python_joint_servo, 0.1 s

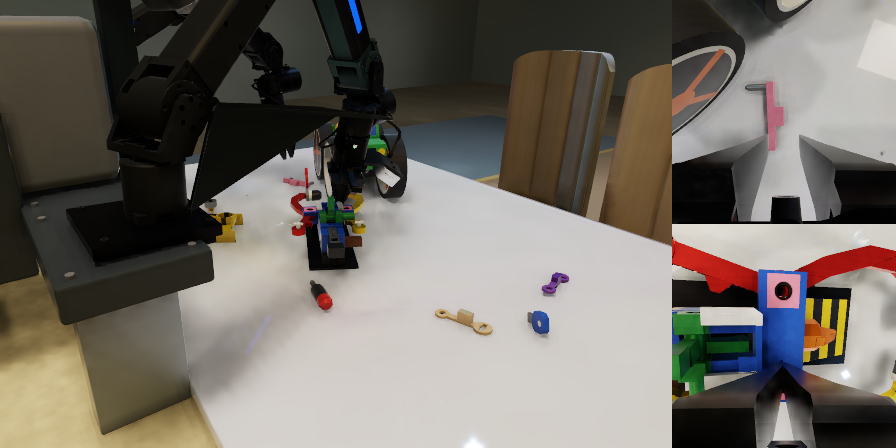R joints 22 137 84 -31 -13 51, 383 -54 78, -2 27 -96, 49 84 23, 0. L joints 12 150 114 -49 18 -98, 497 301 83, 10 -26 -96, -95 -32 -2, 25. Camera -146 -737 383, 56 74 -37, 79 -61 0
right.servo_j([0.379, 2.390, 1.471, -0.542, -0.225, 0.884])
right.gripper.move(0.000)
left.servo_j([0.213, 2.620, 1.994, -0.849, 0.314, -1.711])
left.gripper.move(0.025)

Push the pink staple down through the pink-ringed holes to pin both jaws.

right.servo_j([0.379, 2.403, 1.467, -0.521, -0.219, 0.883])
left.servo_j([0.236, 2.701, 2.109, -0.931, 0.308, -1.693])
left.gripper.move(0.024)
